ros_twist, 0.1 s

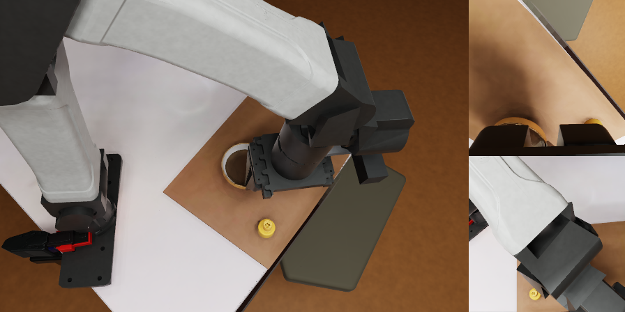R 232 26 36, -7 10 -99, 9 -99 -10, 4. Camera 194 -181 536, 3 45 -89, 100 -6 1

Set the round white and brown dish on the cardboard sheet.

twist: {linear: {x: 0.000, y: 0.000, z: 0.000}, angular: {x: 0.00, y: 0.00, z: 0.00}}
gripper: {position: 0.000}
